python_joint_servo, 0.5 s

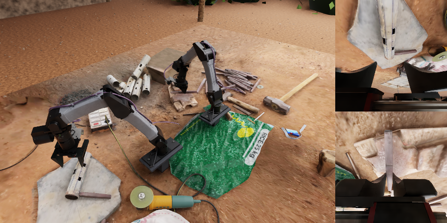R joints -11 116 71 -43 -7 -61, 336 -316 103, 6 12 -99, 76 -65 -3, 18. L joints 61 124 107 -75 5 106, 188 618 202, 7 -7 -100, -70 -71 1, 86. Camera -538 734 966, 56 -56 -61, -71 -71 0
right.servo_j([-0.195, 2.026, 1.242, -0.747, -0.124, -1.059])
right.gripper.move(0.018)
left.servo_j([1.065, 2.165, 1.862, -1.303, 0.092, 1.842])
left.gripper.move(0.086)

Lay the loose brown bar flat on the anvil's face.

right.servo_j([-0.202, 2.080, 1.172, -0.608, -0.135, -1.070])
right.gripper.move(0.000)
left.servo_j([1.047, 2.144, 1.871, -1.300, 0.086, 1.833])
left.gripper.move(0.087)
